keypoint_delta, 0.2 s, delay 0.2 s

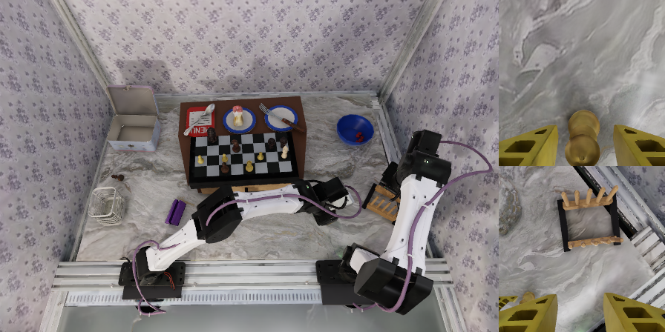R 401 748 360, 23 94 26, 76 0 -65, 29. L 251 936 364, 46 88 15, 33 0 -95, 35. Camera 974, -1 86 50, 100 1 0

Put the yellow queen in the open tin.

R500500500497500503503500497 L500497500488500533511499467
